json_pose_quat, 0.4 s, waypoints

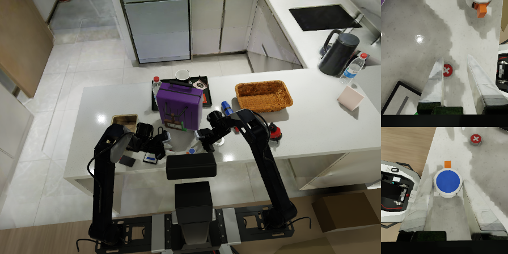R 343 -29 45, -20 79 -58, 97 24 0, 35. L 359 85 51, 13 -72 -68, -98 -19 1, 29. Camera -155 9 1018, 55 -3 -83, -9 -100 -2
{"right": {"position": [0.343, -0.029, 0.045], "rotation": [0.362, -0.549, -0.698, -0.283], "gripper": 0.035}, "left": {"position": [0.359, 0.085, 0.051], "rotation": [0.258, 0.710, -0.581, 0.303], "gripper": 0.029}}

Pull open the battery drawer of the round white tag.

{"right": {"position": [0.352, -0.007, 0.044], "rotation": [0.357, -0.556, -0.694, -0.286], "gripper": 0.000}, "left": {"position": [0.334, 0.053, 0.059], "rotation": [0.268, 0.706, -0.569, 0.325], "gripper": 0.028}}
